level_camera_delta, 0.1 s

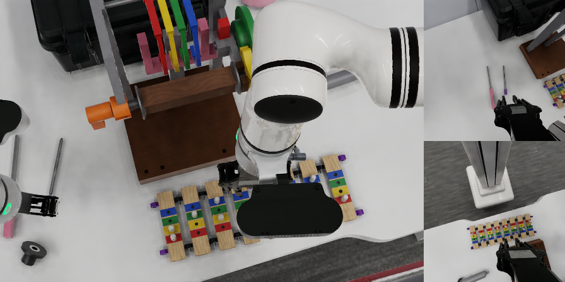R 50 716 196, -3 100 0, -100 -3 -6, 27. L -240 763 180, 2 98 18, 100 0 -10, 28. Camera 822, 0 94 34, 100 0 0

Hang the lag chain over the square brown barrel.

R498510497499496500499 L500500500500500500501
